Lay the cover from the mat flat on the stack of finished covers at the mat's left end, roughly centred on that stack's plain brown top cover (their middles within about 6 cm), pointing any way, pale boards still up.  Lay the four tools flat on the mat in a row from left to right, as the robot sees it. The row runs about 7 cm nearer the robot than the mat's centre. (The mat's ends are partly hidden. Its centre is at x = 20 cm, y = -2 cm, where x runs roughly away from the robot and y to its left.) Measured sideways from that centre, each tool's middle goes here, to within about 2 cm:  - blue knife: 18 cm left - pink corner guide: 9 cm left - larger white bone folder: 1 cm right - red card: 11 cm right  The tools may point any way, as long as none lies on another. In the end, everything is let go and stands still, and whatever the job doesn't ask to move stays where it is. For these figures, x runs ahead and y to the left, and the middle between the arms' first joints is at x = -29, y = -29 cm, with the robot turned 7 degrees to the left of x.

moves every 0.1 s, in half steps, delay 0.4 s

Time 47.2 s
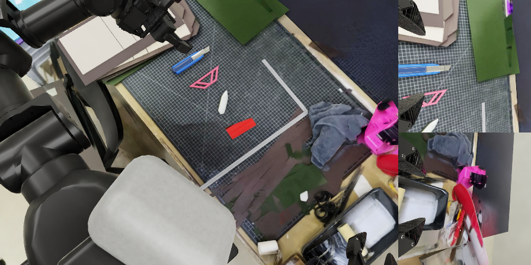C576 R610709229555557561574500433070e557606138 L488720380545585528552500415092e391659331

hold
hold
hold
hold
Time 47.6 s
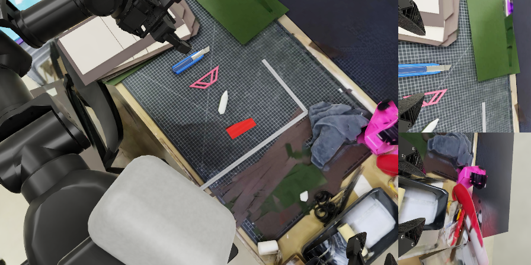C576 R610709229555557561574500433070e557606138 L488720380545585528552500415092e391659331

hold
hold
hold
hold
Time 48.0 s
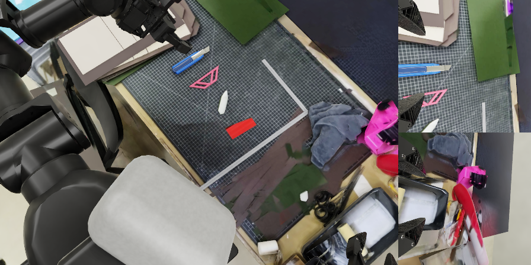C576 R610709229555557561574500433070e557606138 L488720380545585528552500415092e391659331

done
